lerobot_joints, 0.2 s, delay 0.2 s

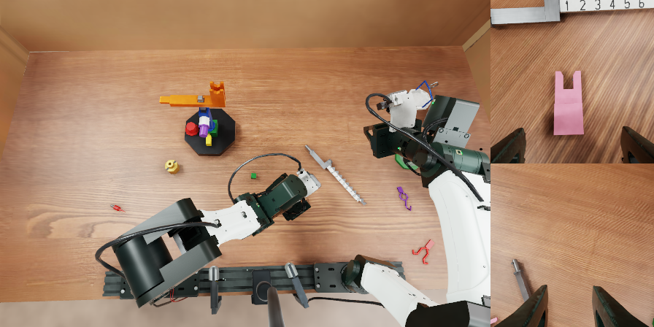R joints -14 74 58 -36 -19 -23, 342 -286 197, 64 16 -75, 24 -97 -1, 30. L joints -60 108 46 16 -2 -2, 230 -125 30, 38 -58 -72, -84 -55 0, 65. Camera 61 25 785, 32 0 -95, -2 -100 -1
{"right_j1.pos": -14.3, "right_j2.pos": 73.9, "right_j3.pos": 57.8, "right_j4.pos": -36.5, "right_j5.pos": -19.2, "right_j6.pos": -22.6, "right_grip.pos": 32, "left_j1.pos": -60.4, "left_j2.pos": 108.1, "left_j3.pos": 46.3, "left_j4.pos": 15.6, "left_j5.pos": -1.7, "left_j6.pos": -1.6, "left_grip.pos": 68}

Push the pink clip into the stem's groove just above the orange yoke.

{"right_j1.pos": -14.3, "right_j2.pos": 73.9, "right_j3.pos": 57.8, "right_j4.pos": -36.5, "right_j5.pos": -19.2, "right_j6.pos": -22.6, "right_grip.pos": 32, "left_j1.pos": -60.4, "left_j2.pos": 111.3, "left_j3.pos": 48.0, "left_j4.pos": 17.2, "left_j5.pos": -1.7, "left_j6.pos": -1.6, "left_grip.pos": 69}
